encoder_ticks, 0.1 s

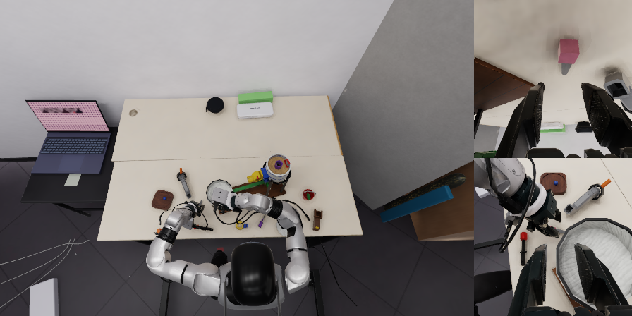R joints -90 -16 42 6 72 69 3, 280 134 178, 19 75 -63, 97 -24 1, 29. L joints -37 76 -30 -7 99 -59 -2, 306 222 46, 45 -20 -87, 39 92 -1, 39. Camera 20 39 1116, 44 0 -90, -2 -100 -1
1028,1863,2524,2117,2864,2836,2084,29,1624,2912,1704,1968,3174,1377,2030,39

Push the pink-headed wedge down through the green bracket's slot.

1028,1863,2524,2117,2864,2836,2084,31,1619,2877,1677,2005,3226,1401,2049,39
